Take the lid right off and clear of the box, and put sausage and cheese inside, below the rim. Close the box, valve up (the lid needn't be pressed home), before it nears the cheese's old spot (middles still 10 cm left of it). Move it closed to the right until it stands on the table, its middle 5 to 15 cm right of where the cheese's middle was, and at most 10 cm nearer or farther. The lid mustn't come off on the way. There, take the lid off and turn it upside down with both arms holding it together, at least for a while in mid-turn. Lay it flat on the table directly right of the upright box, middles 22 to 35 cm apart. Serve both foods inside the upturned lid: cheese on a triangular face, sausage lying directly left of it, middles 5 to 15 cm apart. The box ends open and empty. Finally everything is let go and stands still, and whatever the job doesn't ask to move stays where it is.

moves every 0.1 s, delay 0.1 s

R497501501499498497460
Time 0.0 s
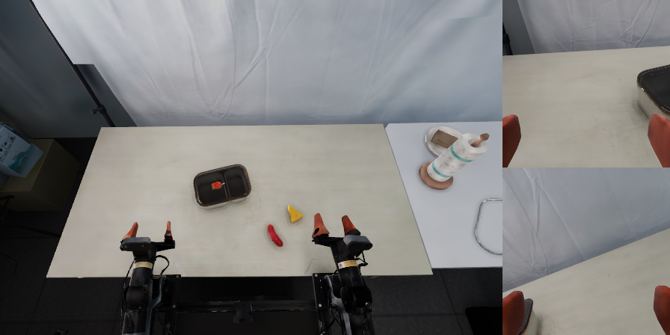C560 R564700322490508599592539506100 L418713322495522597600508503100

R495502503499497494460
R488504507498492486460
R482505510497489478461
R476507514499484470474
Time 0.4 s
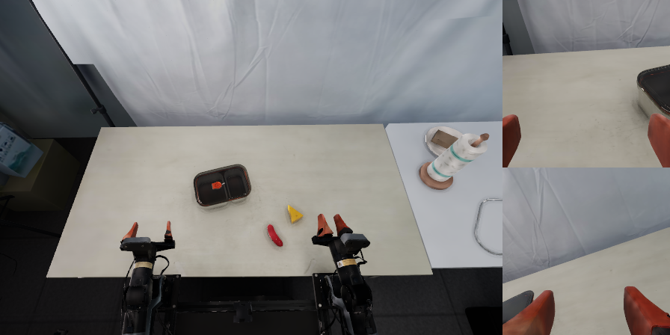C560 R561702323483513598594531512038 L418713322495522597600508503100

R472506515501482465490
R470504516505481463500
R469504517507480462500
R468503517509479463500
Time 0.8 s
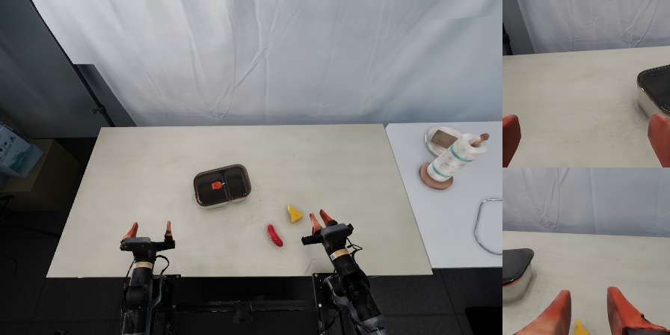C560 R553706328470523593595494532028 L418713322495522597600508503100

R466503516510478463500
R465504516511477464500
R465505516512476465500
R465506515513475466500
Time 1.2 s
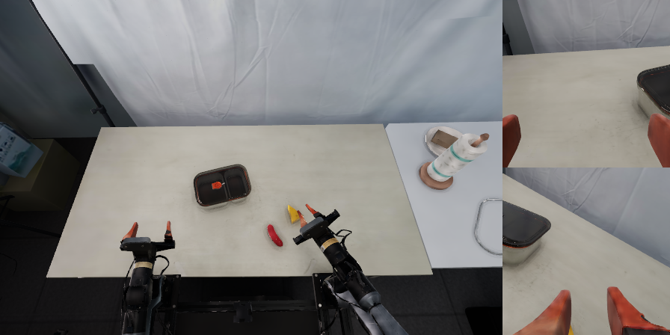C560 R543709333459530586574456550028 L418713322495522597600508503100

R464506515514474467500
R464507514515473468500
R464508514516472470500
R464510513517470473500
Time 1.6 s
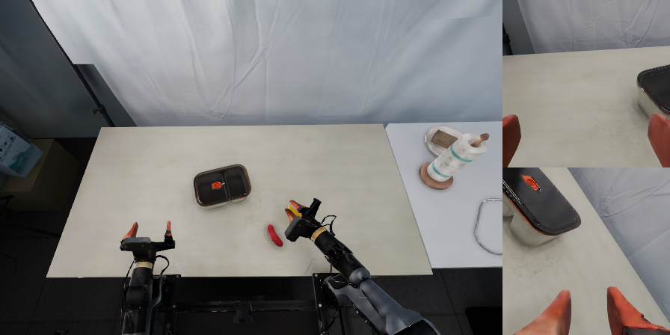C560 R531712338447536577537428559028 L418713322495522597600508503100

R465511513517469475500
R466512512518467478500
R467512511519466480500
R468513509520465484500
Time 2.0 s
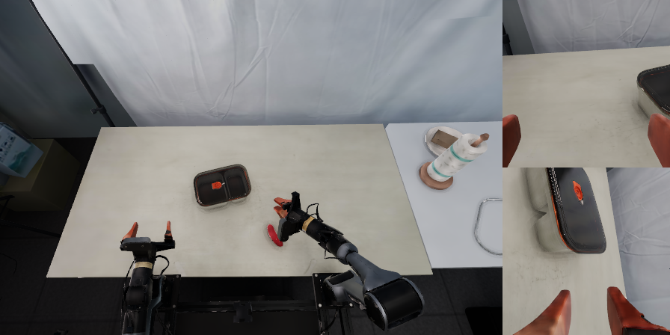C560 R520717342432541561495414552028 L418713322495522597600508503100

R469513508520464486500
R473512506518467490500
R476511505517469493500
R483508503512477496500
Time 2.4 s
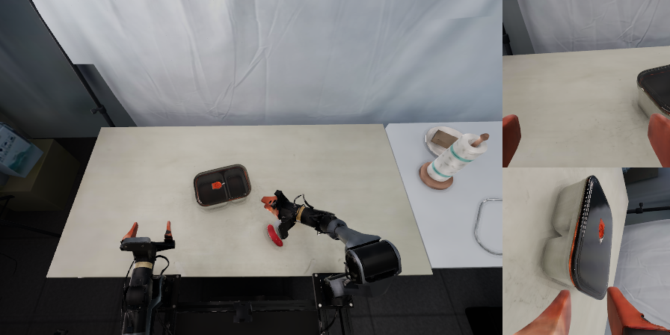C560 R510721345418541541468409527028 L418713322495522597600508503100

R488505501509483498500
R494502500505491499500
R497501500503495500500
hold
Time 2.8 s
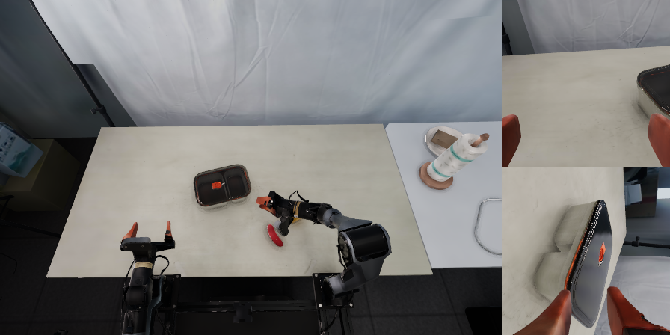C560 R507723345414540532463408516028 L418713322495522597600508503100

hold
hold
hold
hold
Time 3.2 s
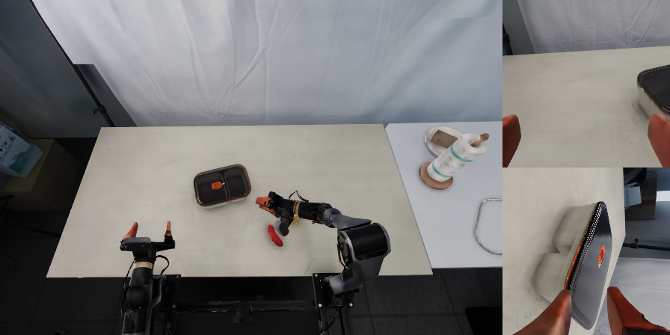C560 R507723345414539532464408515028 L418713322495522597600508503100

hold
hold
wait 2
R499503506
R498505512500501502500
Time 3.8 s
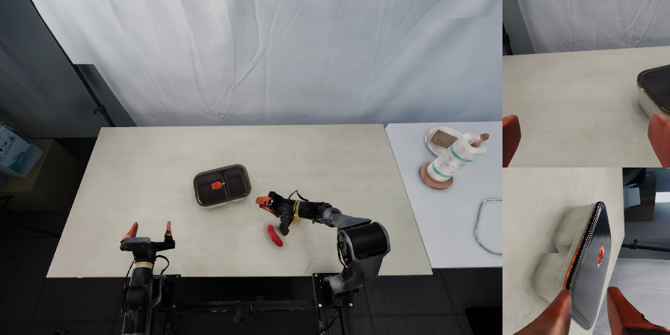C560 R507723345413539531464408514028 L418713322495522597600508503100

R494511525502501504500
R491516536503502506500
R489518542503503507500
R489518542503503507500
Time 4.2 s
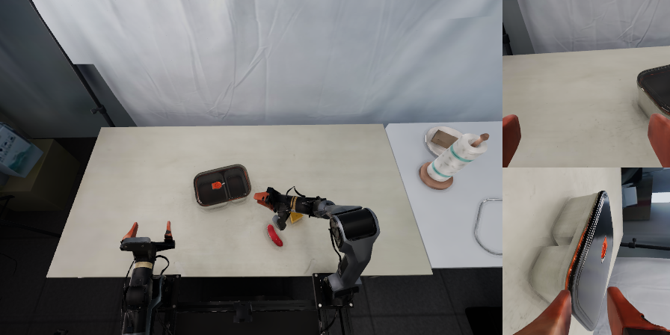C560 R504729355412535532468406513028 L418713322495522597600508503100

R488516530502503506500
R486514520501502504500
R486509511
R486505507
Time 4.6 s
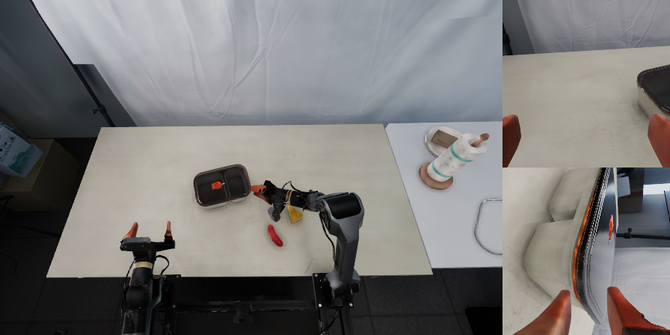C560 R501735363411531534472405512028 L418713322495522597600508503100

R488501504
R490500504
R493500503
R495500503
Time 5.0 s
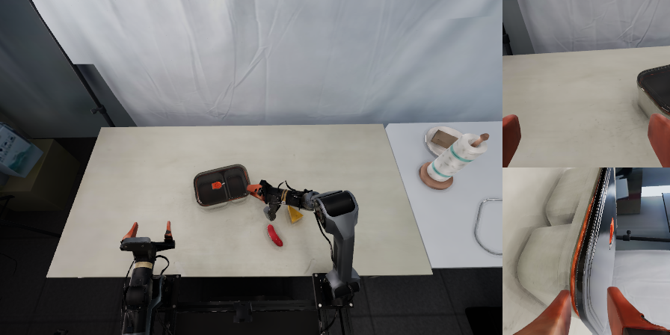C560 R497735364411529534473404512028 L418713322495522597600508503100

R497499502
R498498502
R498495501 L504500500498503501460
R498492501 L508500501497505502460
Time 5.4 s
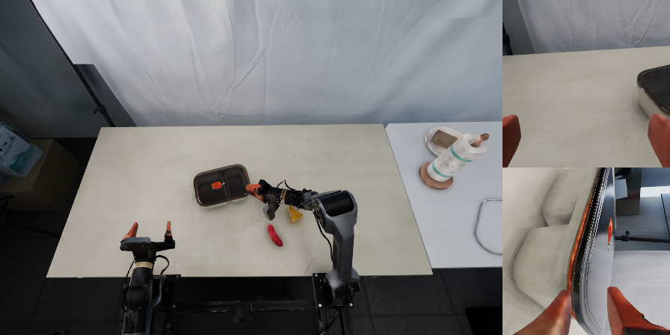C560 R497735364411529534473404511028 L418713322495523597600509503086

R498488501499501500472 L519501502492512505470
R498485501500501500472 L529501502489518507490
R497482501500501500486 L540501502486525511500
R497479501500500500492 L546502502485529514500
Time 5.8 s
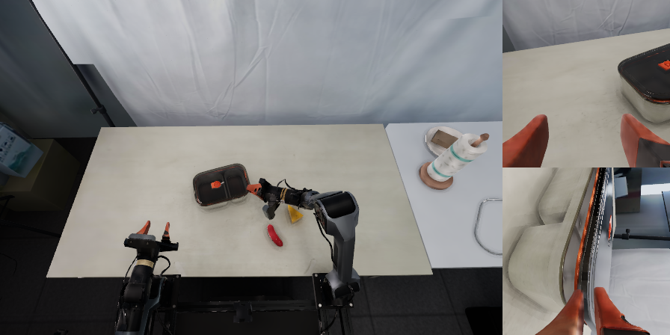C560 R497732364411530534473405512009 L426714323510533594598515484057

R496475501500500500492 L548503502484530516500
R496470501501500501492 L549503501484530517500
R495465501502501503493 L549503501484530518500
R495461501503501506493 L550504501485530519500
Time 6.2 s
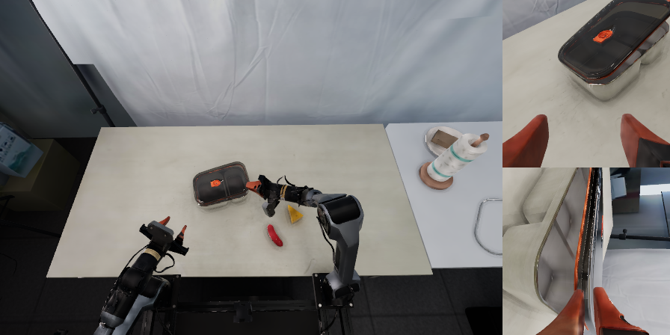C560 R497726365411529534473404512007 L442715323532554578582526449057

R498459504503502508493 L550505501487531520500
R503458507504503510494 L551506500487531520500
R518462517504507509494 L553507499488531520500
R532465526503511508494 L555508498489532520500
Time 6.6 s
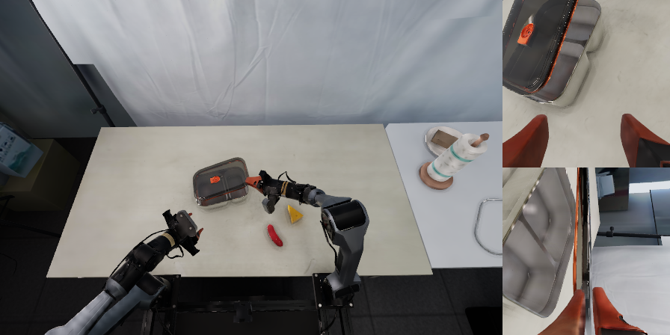C560 R498717367410524537478403510007 L458717323541573555551533420057

R546473533502515506494 L556510497490532519500
R553478535502516504494 L556512496491533519500
R557483533502516503494 L556513496492534518500
R558485531502517503494 L556514495493535518500
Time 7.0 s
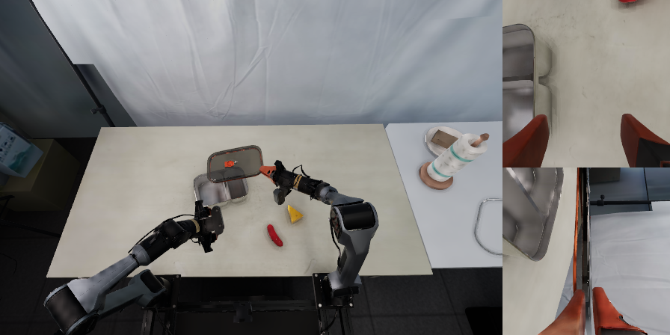C560 R515714378418521553483402513007 L476721323538587532511530405057

R559486527502516503494 L556514494494536516500
R560487524502516502494 L555515493494536515500
R562488521502517502494 L553517492494537513500
R562489518502517502494 L552518492495537512500
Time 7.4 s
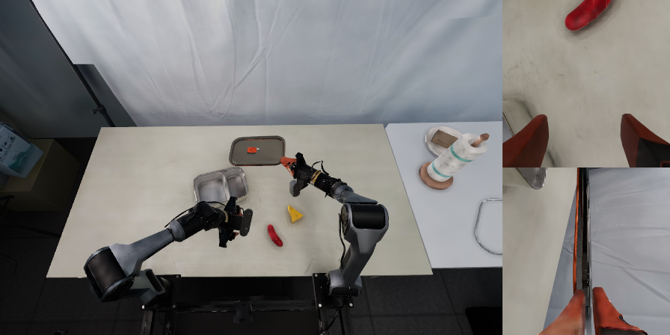C560 R536713386429520567486402515007 L494726323531594512467523408057

R564489515502517502494 L550520490495538510500
R565490513502517502494 L548521489494538509500
R564491509502517501494 L541520488494536507500
R562491506502516501494 L535519488494533506500
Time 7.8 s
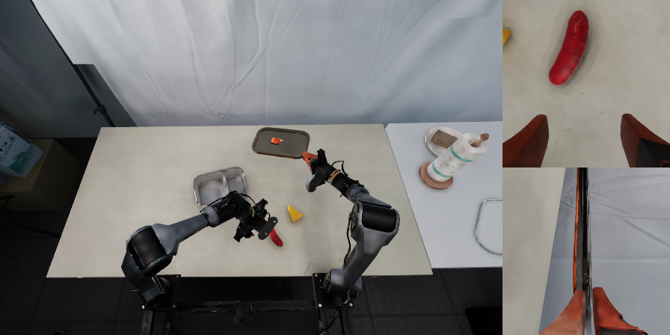C560 R558712391443520579489402517007 L510733322523597497431514429057

R548492504502513501494 L525514489495525504500
R535492502502509501494 L517510490495517502500
R518492502501505501494 L509505492496509501500
R508492502501503501494 L505502493497505501500
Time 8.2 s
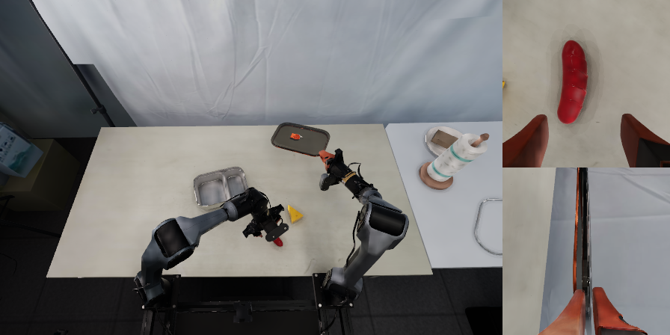C560 R571712391452520586491402518007 L516737321518598489416510446057

R503493502 L503501493498502501500
R501493501 L502501494
R501492501 L502501494
R501492501 L501501495
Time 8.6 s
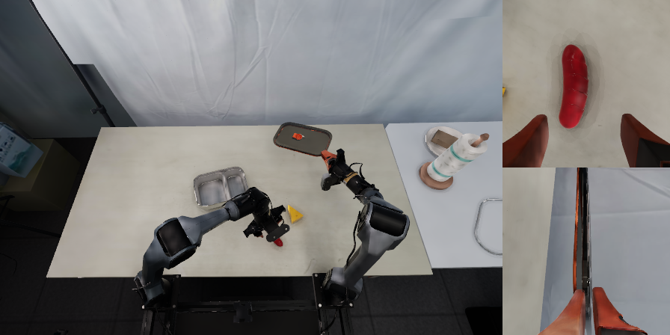C560 R571712391452520586491402518007 L516737321518598489416509447057

R501492501 L501501495
R501492501 L501501495
R501492501 L501501495
R501493501 L501501495
R501493501 L501501495
R500494501 L501500496
R501495501 L501500498
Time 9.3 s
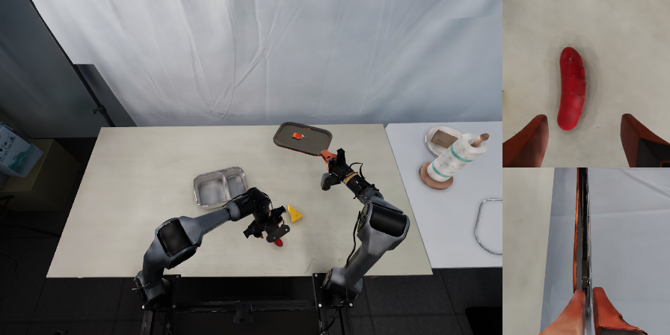C560 R571712391452520586492402518007 L516737320517598488415508447057

R501495501
R501495501
R501495501
R501495501
R501495501
R501496501
R500498501
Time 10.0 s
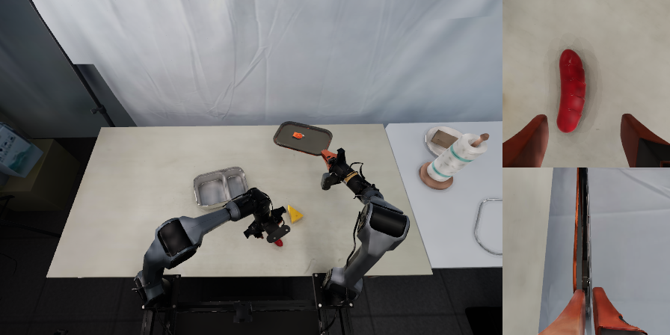C560 R571711391453519586492402517007 L516737320517598487415508447057

hold
hold
hold
hold
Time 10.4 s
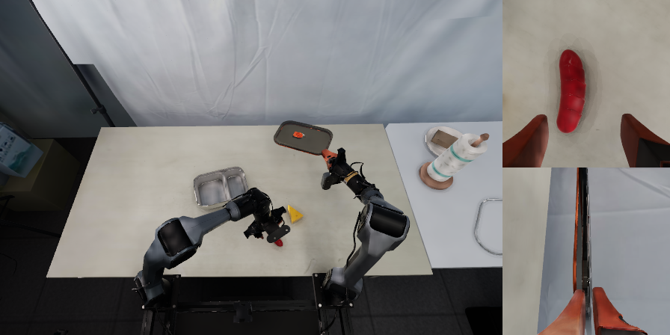C560 R572710392453519586492402517007 L516737319517598487415508447057

L503504502500501500500
L506509503500502500500
L511520504500503500500
L514530504500504500500
L513532502500503499500
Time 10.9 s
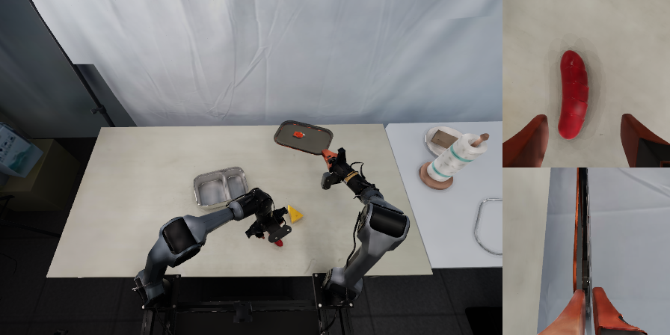C560 R572710392453519586492402517007 L518743320515598485414506449057

L512531501
L509524500
L506521499
L503516498
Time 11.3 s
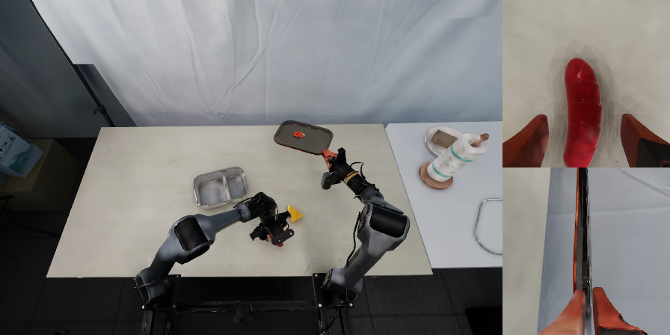C560 R572710392453519586492402517006 L522751320517597485414507450057

L501512498
L500508499
L499505500
L498504500501500500460
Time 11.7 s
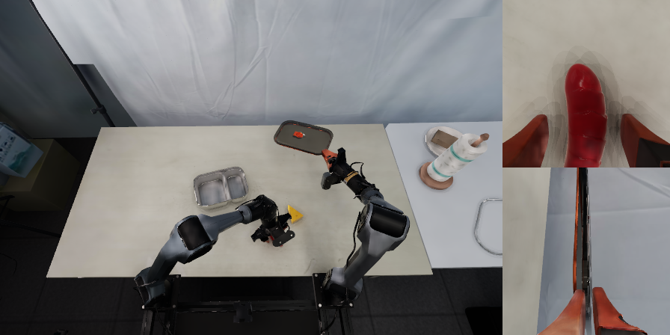C560 R572710392453519586492402517006 L523753320517597485414507450057

L498503500501500500460
L498503500501500500470
L498503499500501500485
L498503499500501500485
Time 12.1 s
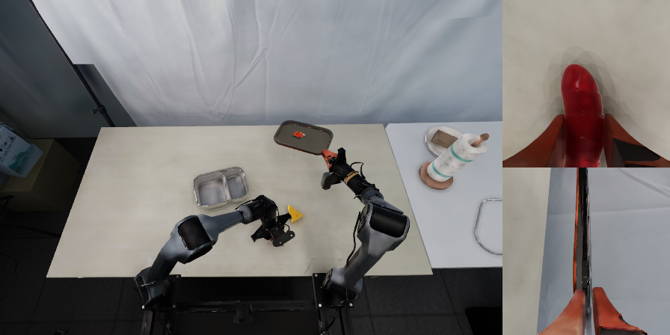C560 R572710392453519586492402517006 L523753320517597485414507450027

L498503499500500500485
L498500500
L498497500
L496489501500496501490
L495482503501492501490
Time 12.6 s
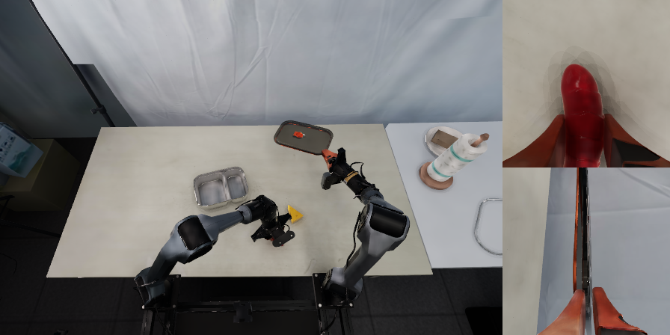C560 R572710392453519586492402517006 L523753320517597485414507450027

L492475506500482502490
L489471510501474503490
L484473513500466503490
L480476516500461504490
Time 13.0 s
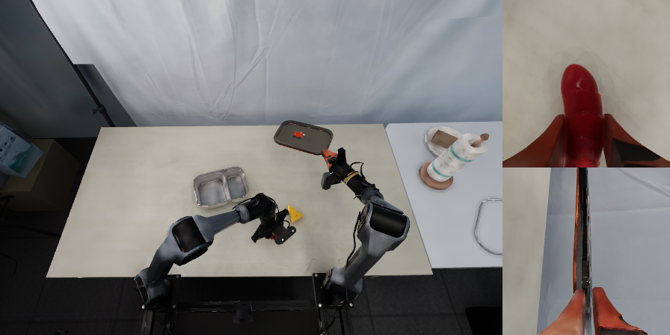C560 R572710392453519586492402517006 L521746321518598489428505431027

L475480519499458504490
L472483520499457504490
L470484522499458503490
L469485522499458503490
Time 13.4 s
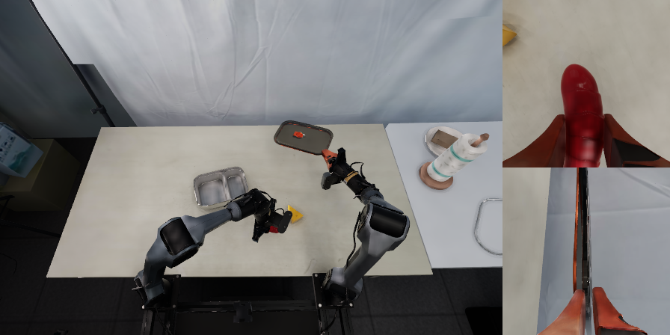C560 R572710392453519586492402517006 L515740326517598496466502406027

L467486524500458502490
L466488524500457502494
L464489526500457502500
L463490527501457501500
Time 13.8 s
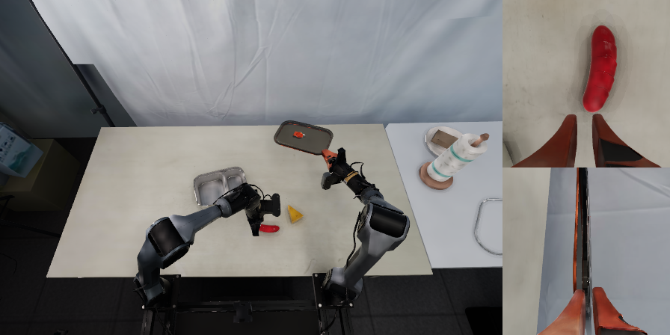C560 R572710392453519586492402517006 L506735334515599503512501401012

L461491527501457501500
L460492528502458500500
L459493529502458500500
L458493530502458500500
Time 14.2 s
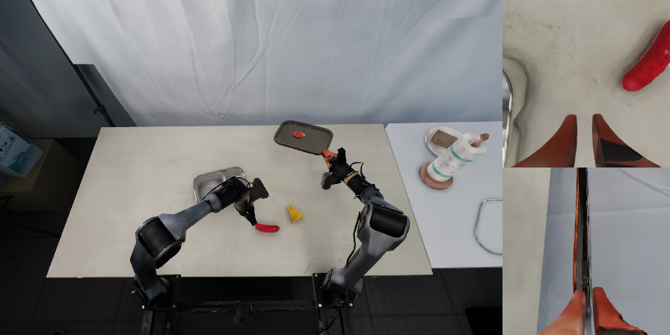C560 R572710392453519586492402517006 L494733342512599509556501417012

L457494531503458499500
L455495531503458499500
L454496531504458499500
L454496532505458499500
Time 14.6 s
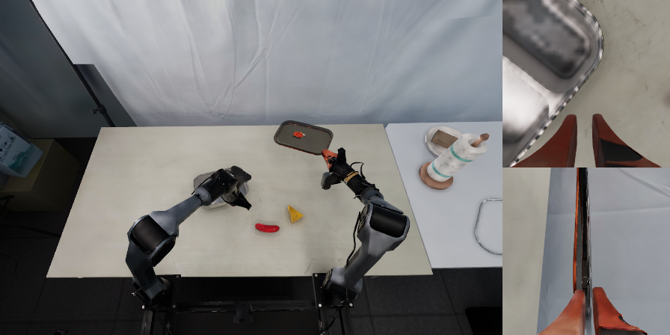C560 R572710392453519586492402517006 L482732352506599516588502452012

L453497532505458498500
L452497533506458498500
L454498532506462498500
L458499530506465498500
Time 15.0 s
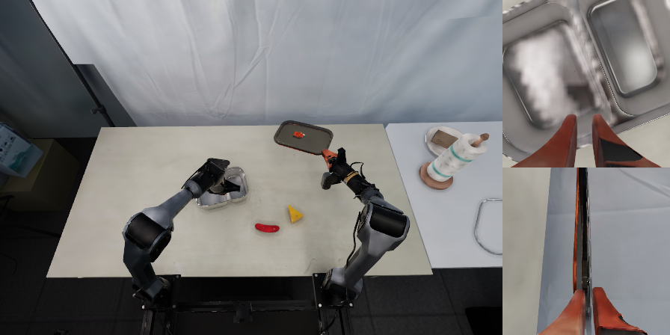C560 R572710392453519586492402517006 L467731362499598521600502496012

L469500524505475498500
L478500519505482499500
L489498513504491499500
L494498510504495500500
